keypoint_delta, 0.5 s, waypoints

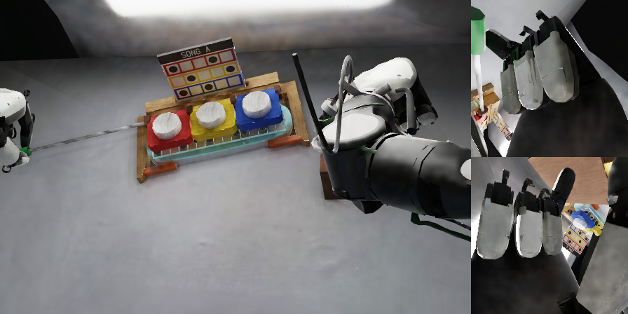R 66 597 434, -26 97 4, -14 0 -99, 39, tips 38 107 70, 42 41 77, 22 76 5, 36 77 -8, 48 76 -26. L -526 672 604, 43 90 1, -3 0 100, 14, tips 37 -87 63, 37 -44 65, 23 -70 6, 37 -68 -8, 51 -65 -21. Camera 719, -18 77 61, 98 22 0

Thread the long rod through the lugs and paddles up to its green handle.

R500500500501500506499500494t500499500i500500500l500500500 L531499504499501492499500507t500499500i500500500
